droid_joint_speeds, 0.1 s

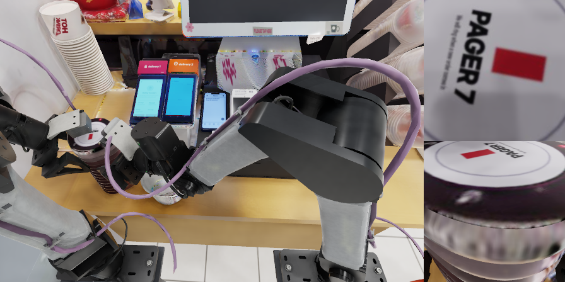R joints 64 112 53 41 -5 -2, 213 249 126, 33 89 -32, 94 -35 0, 90. L joints 43 89 63 -75 28 113, 212 321 133, 19 -47 -86, -92 -40 2, 89. Camera -83 -1 561, 62 4 -79, 3 -100 -2

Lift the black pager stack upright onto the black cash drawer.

[0.04, -0.03, -0.04, 0.00, 0.06, -0.02, 0.17, -0.01, -0.01, 0.00, 0.00, 0.00, -0.01, 0.12]
